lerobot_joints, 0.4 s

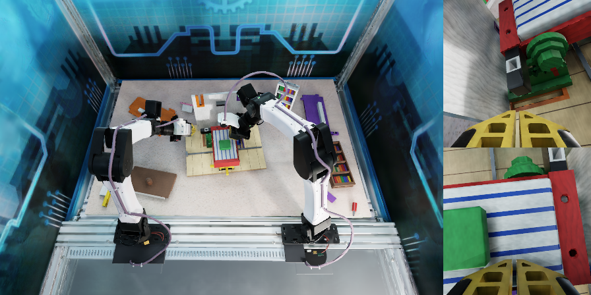R joints 28 118 96 -53 -27 -58, 364 -27 108, 0 51 -86, 100 0 0, 0. L joints -4 111 64 -12 55 84, 402 135 86, 22 -84 -50, -90 2 -43, 0. Camera -152 -7 942, 48 2 -88, 0 -100 -2
{"right_j1.pos": 27.7, "right_j2.pos": 117.5, "right_j3.pos": 96.0, "right_j4.pos": -53.2, "right_j5.pos": -26.9, "right_j6.pos": -58.0, "right_grip.pos": 0, "left_j1.pos": -4.2, "left_j2.pos": 110.8, "left_j3.pos": 64.0, "left_j4.pos": -12.4, "left_j5.pos": 55.0, "left_j6.pos": 84.2, "left_grip.pos": 0}

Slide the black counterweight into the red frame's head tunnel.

{"right_j1.pos": 27.8, "right_j2.pos": 118.0, "right_j3.pos": 95.5, "right_j4.pos": -53.5, "right_j5.pos": -25.3, "right_j6.pos": -57.8, "right_grip.pos": 0, "left_j1.pos": -7.8, "left_j2.pos": 110.8, "left_j3.pos": 63.8, "left_j4.pos": -8.0, "left_j5.pos": 52.2, "left_j6.pos": 78.2, "left_grip.pos": 0}
